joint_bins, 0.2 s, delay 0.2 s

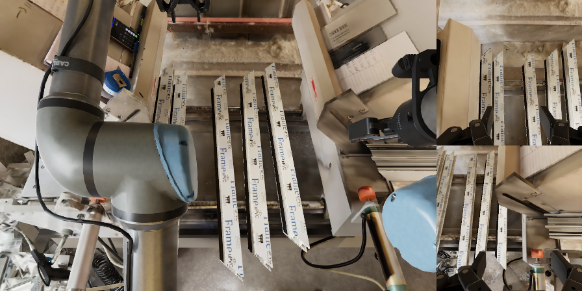R joints -72 -55 -110 -79 84 15, 377 -301 517, 47 2 -88, 3 -100 -1, 87. L joints -93 -132 -27 -95 90 -3, 818 80 491, 30 -3 -95, 0 -100 3, 65. Camera 11 8 975, 60 -2 -80, -1 -100 2

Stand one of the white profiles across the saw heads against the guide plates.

128 128 128 128 128 128 255 126 128 125 129 128 126 189
